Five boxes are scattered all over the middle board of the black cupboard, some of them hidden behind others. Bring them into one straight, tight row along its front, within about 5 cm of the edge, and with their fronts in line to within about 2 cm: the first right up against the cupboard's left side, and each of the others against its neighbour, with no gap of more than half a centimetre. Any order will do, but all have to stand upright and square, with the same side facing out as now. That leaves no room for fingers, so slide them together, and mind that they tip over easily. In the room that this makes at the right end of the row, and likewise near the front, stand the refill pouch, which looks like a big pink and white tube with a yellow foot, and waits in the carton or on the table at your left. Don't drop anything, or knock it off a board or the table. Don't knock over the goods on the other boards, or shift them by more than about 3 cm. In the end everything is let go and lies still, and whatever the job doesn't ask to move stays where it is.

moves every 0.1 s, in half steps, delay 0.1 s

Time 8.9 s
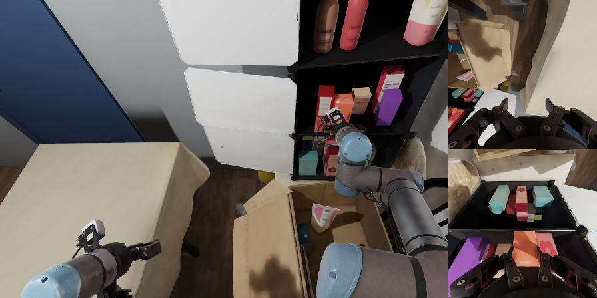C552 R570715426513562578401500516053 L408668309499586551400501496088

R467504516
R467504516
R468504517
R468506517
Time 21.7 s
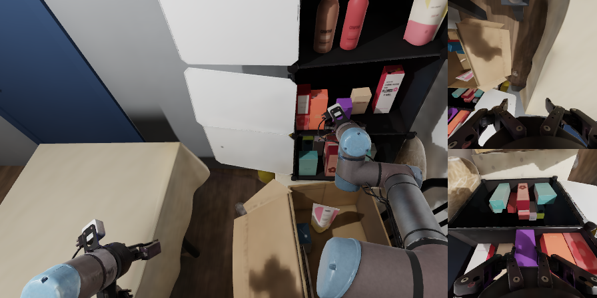C552 R570716429515562577402500519044 L408668309499586551400501496088

R462504506
R478504507
R488500504
R492500503
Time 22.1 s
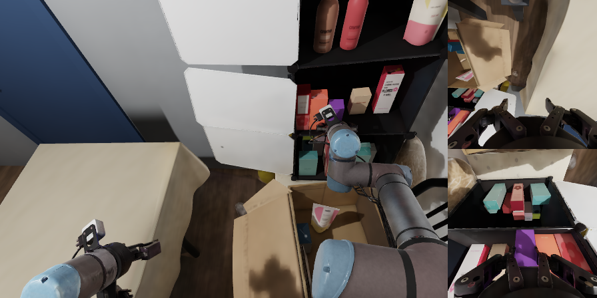C552 R566716430515562577402500519044 L408668309499586551400501496088

R497500502
hold
hold
hold
R499500498500500500515
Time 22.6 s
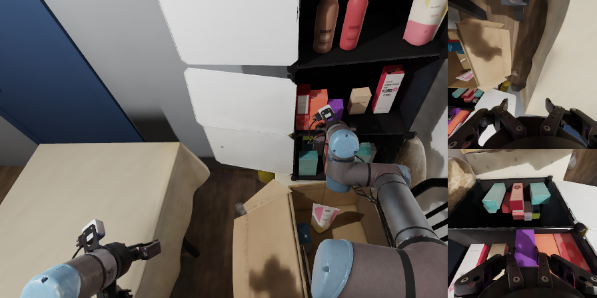C552 R565716430515562577402500519044 L408668309499586551400501496088

R499500498500500500515
R499500498500500500515
R498500497500500500515
R499498496500500500508
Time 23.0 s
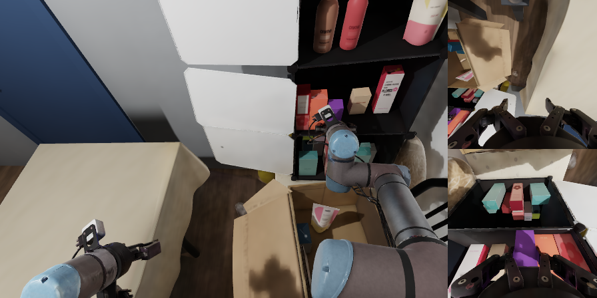C552 R565717430515562577402500519059 L408668309499586551400501496088

R498496494
R497494487
R496492478
R495490471
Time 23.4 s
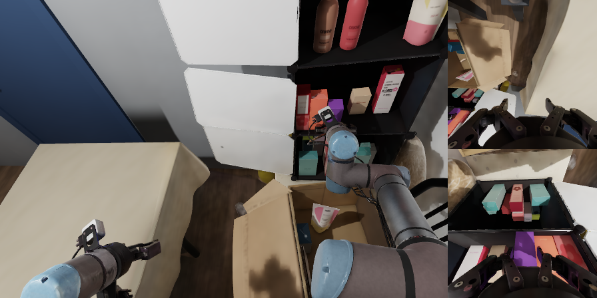C552 R565717429515562577402500519059 L408668309499586551400501496088

R494492466
R496504468500498500468
R498518474500498500468
R499522483500496500468
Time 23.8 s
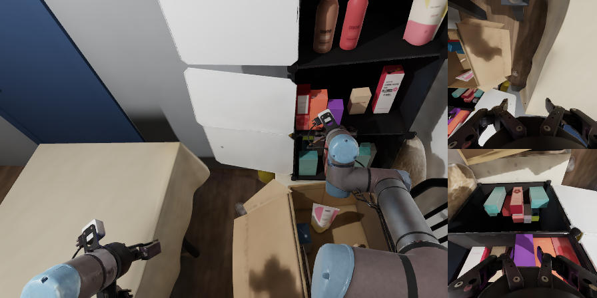C552 R564718425515562577402500519059 L408668309499586551400501496088

R504524489502494499490
R506520495502494499481
R506518498502492499500
R507516510
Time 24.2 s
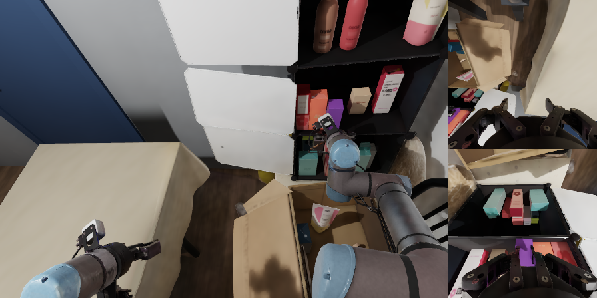C552 R564721424513562577401501516027 L408668309499586551400501496088

R507510522
R509506531
R511500540
R511500540
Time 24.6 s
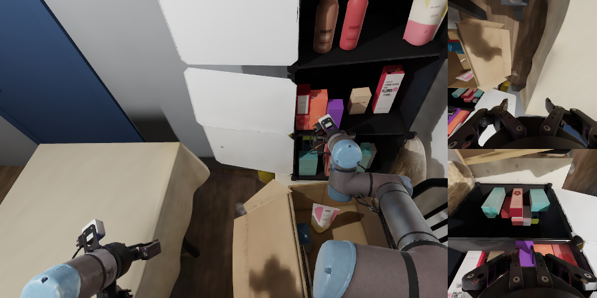C552 R564722426512562578401501514027 L408668309499586551400501496088

R509500538
R508500530
R505498519
R504498512
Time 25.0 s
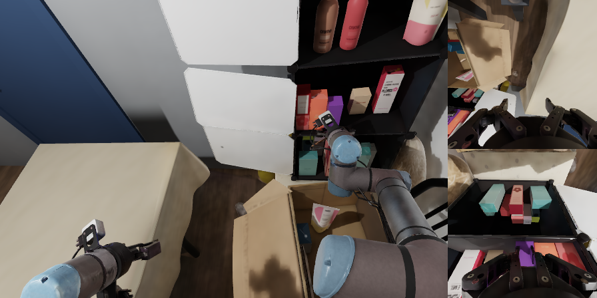C552 R565723430512562578401501514027 L408668309499586551400501496088

R502498506
R501498504
R501496504
R501496502
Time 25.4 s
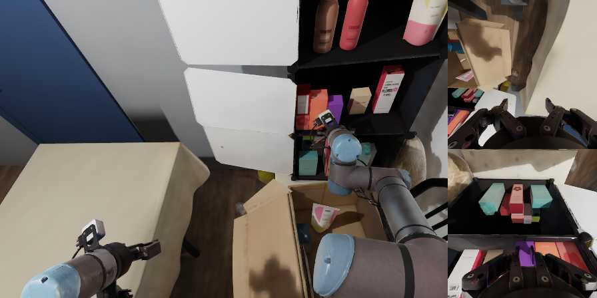C552 R565723431512562578401501514027 L408668309499586551400501496088

hold
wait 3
R500492487
R503486475
R521476471506500501510
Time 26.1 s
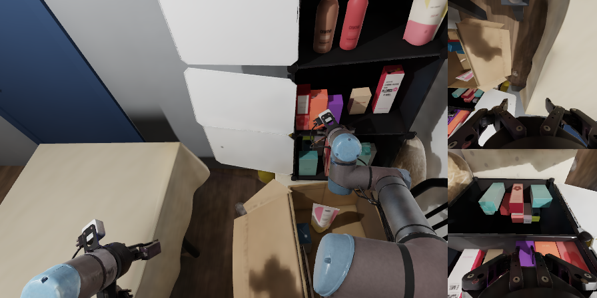C552 R565722430512562578401501514027 L408668309499586551400501496088

R539468472512498499509
R571452478522496499537
R598438480529494498537
R622426482535492496540
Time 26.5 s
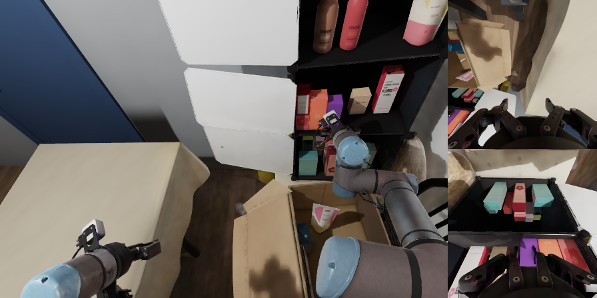C552 R571718428511557581401500513036 L408668309499586551400501496088

R639418484538490496540
R632422494535492496532
R619430504532492496518
R588450523523494497510
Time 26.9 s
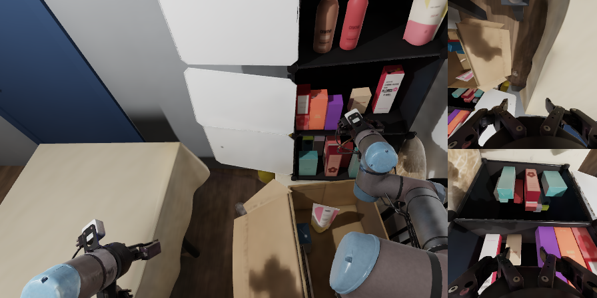C552 R585709426509546588400500510074 L408668309499586551400501496088

R565468538516496498506
R540482542509498498500
R525490542
R514496532
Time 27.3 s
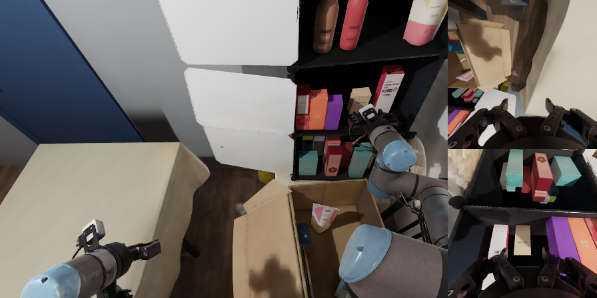C552 R594704431507538592400500508082 L408668309499586551400501496088

R509500521
R504502512
R500504507
R500504503
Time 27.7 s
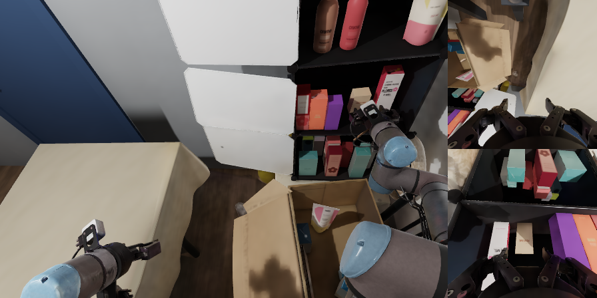C552 R595704433507538592400500508082 L408668309499586551400501496088

R498504501
hold
hold
hold
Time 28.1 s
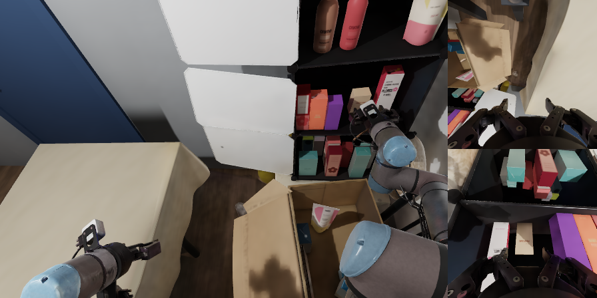C552 R595704433507538592400500508082 L408668309499586551400501496088

hold
R501514514
R502528529
R505548552502500499492
R505562569502500499492
R507566578502500499492
R506562584
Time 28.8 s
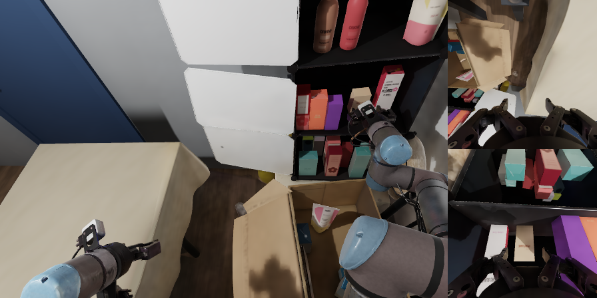C552 R595711440507538592400500508075 L408668309499586551400501496088

R507548578
R505534572
R504524560
R503514550
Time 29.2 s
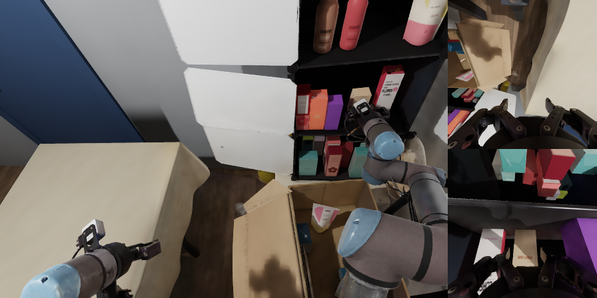C552 R596716449507538592400501508074 L408668309499586551400501496088

R503508533500500500468
R503504520500500500468
R501500512500500500468
R501498504
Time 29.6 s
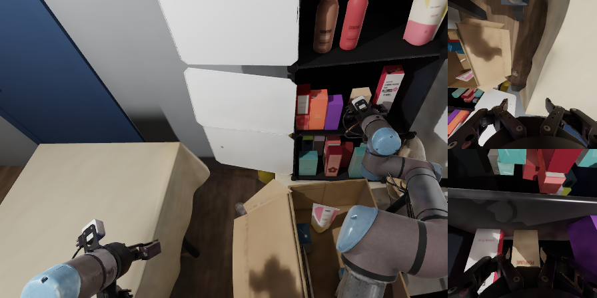C552 R596717453507538592400501508060 L408668309499586551400501496088

R501498502500500500481
R500498500500500500487
R500498500500500500487
R500498500500500500487
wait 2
R500490490
R499482483
R497482460
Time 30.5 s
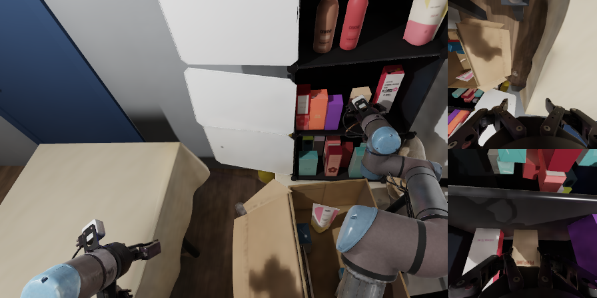C552 R596717453507538592400501508054 L408668309499586551400501496088

R495484438
R487488411
R478492393500502500490
R453494387500506500490
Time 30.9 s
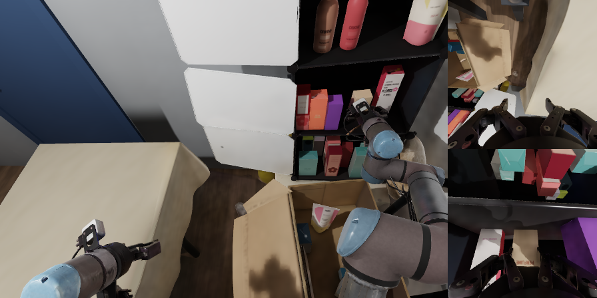C552 R595716445507538592400500508054 L408668309499586551400501496088

R433496387500510500490
R426498403500512500490
R418498419502512499490
R430500448503508500490
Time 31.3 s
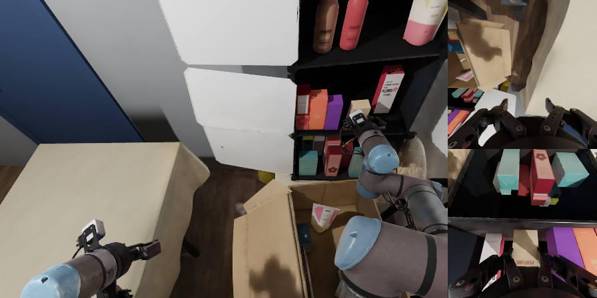C552 R587716432511539592401500512054 L408668309499586551400501496088

R441502472503506500490
R457506490
R470510500
R481508502
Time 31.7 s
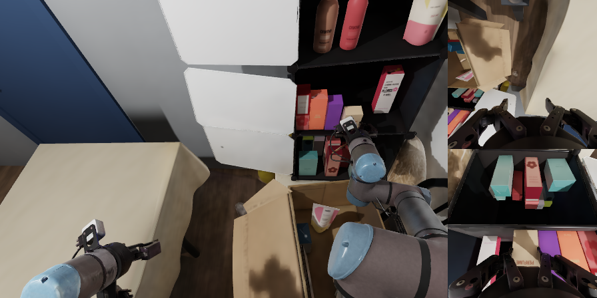C552 R581716429513538592401500514054 L408668309499586551400501496088

R490508503
R494508502
R496504501
hold
